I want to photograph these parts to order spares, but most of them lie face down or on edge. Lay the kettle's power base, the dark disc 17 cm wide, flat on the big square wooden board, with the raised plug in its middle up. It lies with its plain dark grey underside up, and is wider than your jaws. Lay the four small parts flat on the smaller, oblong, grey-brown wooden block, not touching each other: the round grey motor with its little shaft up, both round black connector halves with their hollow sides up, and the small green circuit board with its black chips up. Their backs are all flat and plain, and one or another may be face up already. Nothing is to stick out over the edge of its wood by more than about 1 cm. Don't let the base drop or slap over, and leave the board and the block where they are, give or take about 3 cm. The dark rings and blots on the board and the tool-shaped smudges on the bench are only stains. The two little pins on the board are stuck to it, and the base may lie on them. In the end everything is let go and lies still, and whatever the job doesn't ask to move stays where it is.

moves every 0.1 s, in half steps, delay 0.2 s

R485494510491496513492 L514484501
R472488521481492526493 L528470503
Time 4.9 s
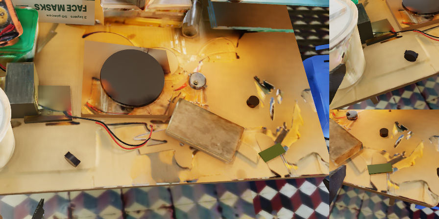C564 R627666298471557577594499535101e635629152 L464666280513558581598502483100e482622132

R473480529481492528488e609492556 L543454509500506500500e470476495
R475484528483494526491e648432546 L551448511498512500500e446470498
R483500512486494515494 L542462506498514504500
R483506508482492514491 L542490519498514504486
R476496516481494524493e601434557 L553512532496516502486
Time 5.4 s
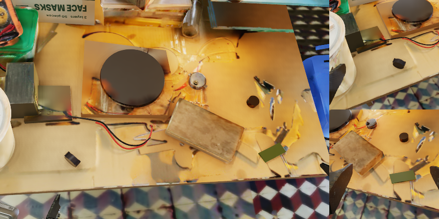C564 R621662303455558568589524539088e653626161 L473658281517558579598501478100e477619132

R485500512484494516494 L549510531498516500489e418492534
R487506509484494514491 L524534525498514500487e416478531
R482496514486494519492e557460552 L506564521496516502489
R484494518486494519495e556458556 L500576520496514500492
R484500514484494518492 L496572522496514500487
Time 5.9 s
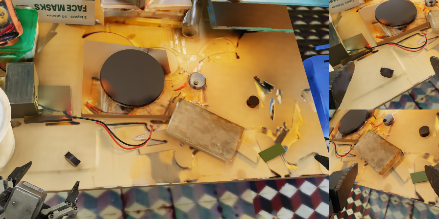C564 R614660306440557556580546539075e673614173 L482664288527560575593502464078e459618140

R482498516484494518493 L494574519494516499489e430490549
R480494520486496519494e542460561 L490572521496516502492e430488553
R482494518484496518491e543452565 L488576517496516502500
R482500514482494520492 L490578517496514500500
R482498516484494520495 L486574519496514502500
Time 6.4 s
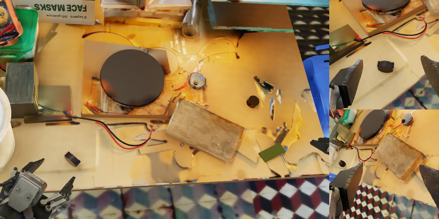C564 R609658310428552546569563536067e683606187 L481679293536562570588501453066e446618150

R482496518486494519500e531450572 L492574519496512502500
R482494518486494519500e532436578 L494570521496510502500
R487502513484494514500 L498562518496510500500
R493508507489498511500 L496544516498506500500
R489498513488496515500 L497522508
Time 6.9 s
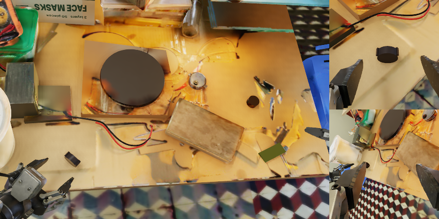C564 R603656314416543534553580529061e691593206 L480697298544564563582500443066e439622162

R482494516486494519500e511434590 L500506502
R486496519486496517500e506428595
R493508505489498507500
R496508504491498505500
R491498509493498509500
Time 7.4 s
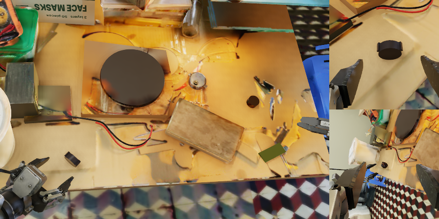C564 R599654317410534528541588523061e692582221 L479700299544565562582499442066e438623165

R491500507493496509500
R495504506491498507500
R495504508493498507500
R493502505493498507500
R496504504493498505500
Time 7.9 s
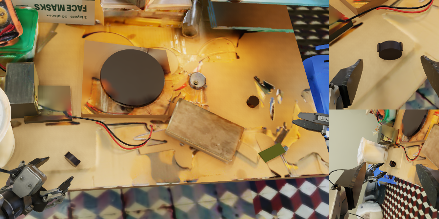C564 R596652319407528524532593518061e691576232 L479700299544564562582499442066e438623165

R498504502
R500504500e497492514
R502502500
hold
hold
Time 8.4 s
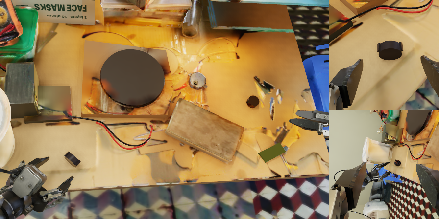C564 R596653319406526522530594516061e690573238 L479700299544564562582499442066e438624166

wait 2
R498500500 L511516513500502500491
R494502499 L523532527500504500491
R490502499 L527534531500504500489
R488504497 L523530531500502500494
R486504495 L518522524
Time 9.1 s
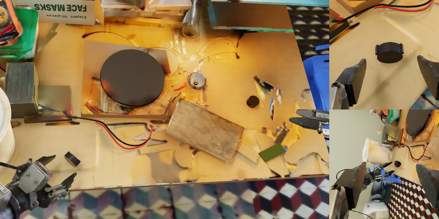C564 R595653320406526523530594516061e690573239 L482704302545565561580500441058e439627168

R486504495 L514518518
R486504495e494488515 L507512511500498498460
R485504494e494488517 L502506504500498500460
R485504494 L498502500500500500460
R484502496 L500500500500500500467
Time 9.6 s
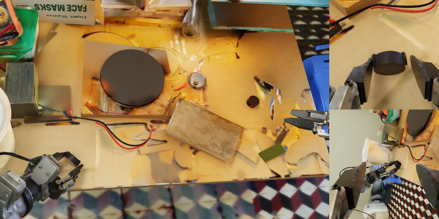C564 R592653320406526523530594516061e689572241 L485708306546565561580500440039e440632173

R482504496 L506480501500500500467
R480504496 L510462503500500500466
R480504496 L527444509502504496490
R482504496 L541440512505506494490
R486502497 L539452510504506496490
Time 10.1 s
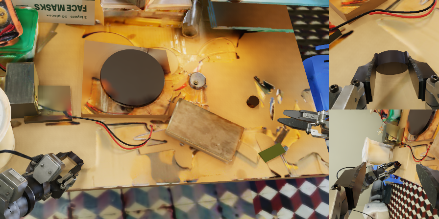C564 R588654320406526523530594516061e688570244 L488703306547564561580499440034e440631173

R488502497 L545456511506508497490
R486502499 L555456512507510495490
R484502496 L565454513505512492490
R488502497 L545468509505508494490
R490502497 L547470511505506494490
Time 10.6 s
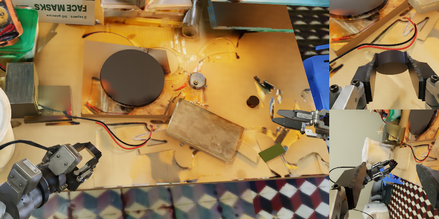C564 R586654320406526523530594516061e687570247 L498693309553560560576499435034e439632175

R488502499 L559470510505508494490
R484502498 L571460514507512493490
R488502497 L547472509504508496490
R488502497 L547474511504506496490
R486502499 L561472512505508494490
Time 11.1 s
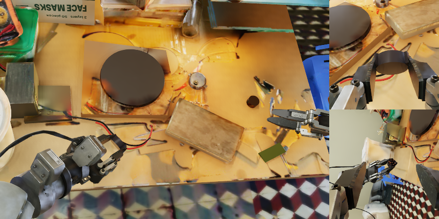C564 R583655320406526523530594516061e686569249 L511686311560555558571498429034e441636180

R482502498 L573464514505512492490
R488502499 L549474509505508494490
R488502499 L547476511505508494490
R486502499 L561474510505508494490
R482504498 L571468516505510492490
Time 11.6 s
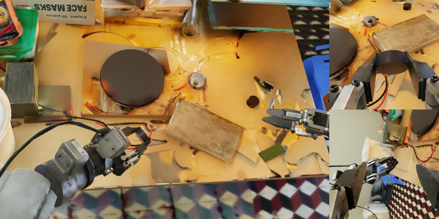C564 R581655320406526523530594516061e685569251 L525680314566550555565498424034e443641187

R488502499 L549476509505508494490e503510530
R488502499 L547478511504508496490e501508532
R486502499 L555478512504508496490
R482502498 L569468515505510492490
R488502499 L547478509503506494490
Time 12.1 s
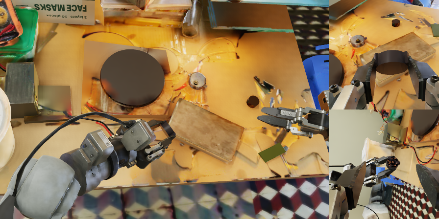C564 R578655321406526523530594516061e684569253 L539673317572545552559498419034e446645194

R488502499 L547480511504506496490
R486504501 L557476514504508496490
R484502498 L567468515505510492490
R488502497 L545476511505508494490
R490502499 L535480508502506496490e503502532
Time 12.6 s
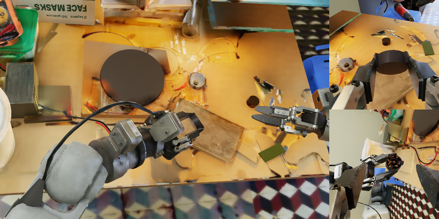C564 R575656321406526523530594516061e683569256 L552668320577540549554499416034e451649202

R490502499 L531478509502506498490e501500532
R490502499 L529478509502506498490
R492502499 L523482508502504496490
R492502497 L520488504
R494502497 L518490504502502498490
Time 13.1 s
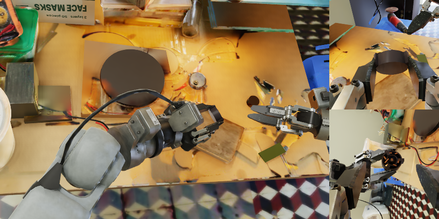C564 R573656322406526523530594516061e682569257 L560662322581537546549499413034e453651210

R494500497 L514490503e494494517
R494500499 L512490503500502498490e490492517
R494500499 L510494501
R496502498 L510494503502502500490
R496502498 L510492503
